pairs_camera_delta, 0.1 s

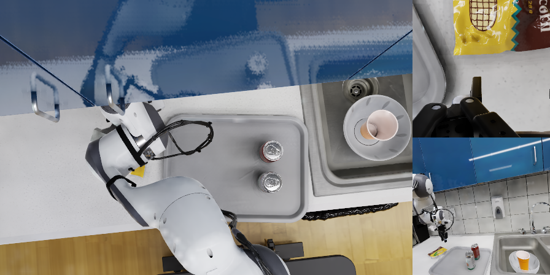R -188 -41 1293, -2 12 99, -94 -34 3, 59. Camera 1372, 0 -10 -99

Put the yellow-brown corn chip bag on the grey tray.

position x=+2 y=-14 z=+57 rotation rx=+0.7 ry=+1.1 rz=-1.5 grip=+1
